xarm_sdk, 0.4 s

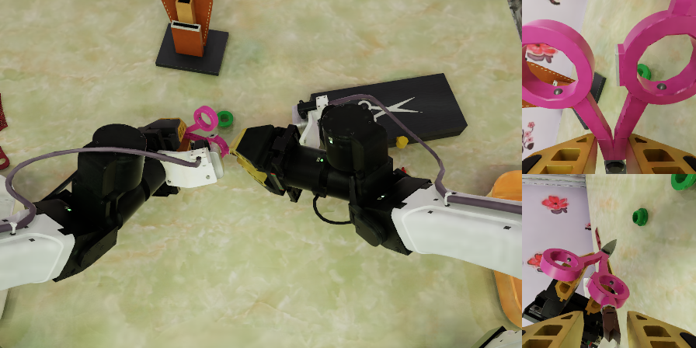R 305 5 127, 41 84 -36, -12 -34 -93, 28. L 346 95 104, 81 -39 -44, -55 -23 -80, 18. Camera 2 3 707, 42 -4 -91, -2 -100 4
right.set_servo_cartesian([304.7, 5.0, 126.6, -110.9, -2.3, -25.1])
right.set_gripper_position(256)
left.set_servo_cartesian([346.4, 94.9, 103.7, -118.9, -23.6, -103.5])
left.set_gripper_position(165)

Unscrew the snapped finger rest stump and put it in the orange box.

right.set_servo_cartesian([306.3, 4.5, 127.5, -110.9, -2.3, -24.9])
right.set_gripper_position(268)
left.set_gripper_position(0)
